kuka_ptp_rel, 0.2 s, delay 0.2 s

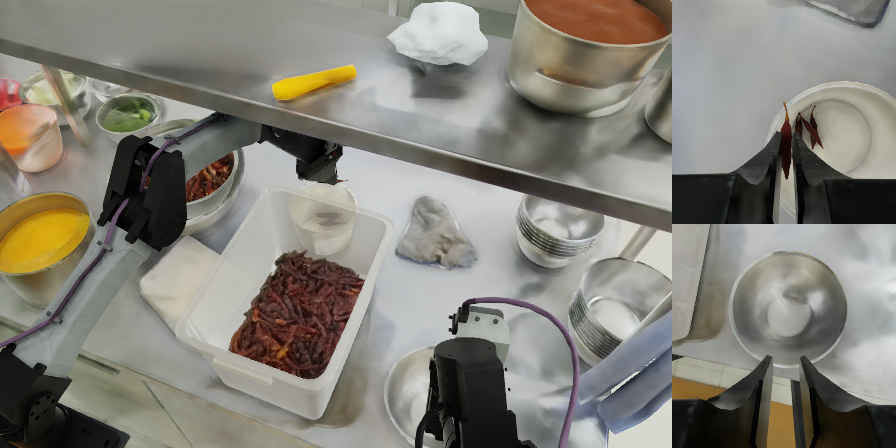R joints 32 49 25 -21 14 14, 222 -202 207, 71 16 -68, 21 -98 0, 21. L joints -10 160 146 -41 36 50, 607 115 128, 35 -65 -67, -92 -36 -12, 8. Camera -61 -153 872, 58 23 -78, 37 -93 0

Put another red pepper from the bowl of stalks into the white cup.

R: GRIP(22.4)
L: PTP_REL {A1 0.83, A2 -3.65, A3 -3.19, A4 2.42, A5 2.36, A6 -0.07}
L: GRIP(23.2)
